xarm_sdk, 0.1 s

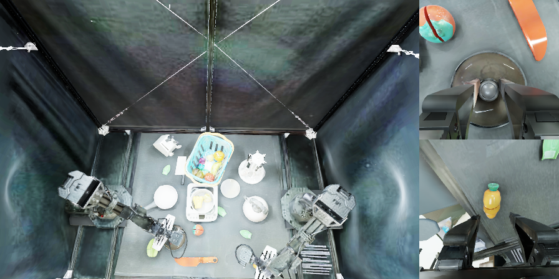R -253 -246 75, 1 0 -100, 91 -42 1, 47. L -139 147 29, -19 -44 -88, -92 39 1, 24. Camera -211 11 1255, 43 -2 -90, 1 -100 2
right.set_servo_cartesian([-253.5, -245.6, 74.6, 179.4, -0.1, 65.1])
right.set_gripper_position(617)
left.set_servo_cartesian([-139.4, 147.3, 29.2, 179.5, -28.5, -112.7])
left.set_gripper_position(316)

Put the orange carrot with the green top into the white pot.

right.set_servo_cartesian([-254.7, -246.3, 68.9, 179.4, -0.1, 64.2])
right.set_gripper_position(712)
left.set_servo_cartesian([-139.5, 147.4, 29.1, 179.5, -28.5, -112.7])
left.set_gripper_position(186)
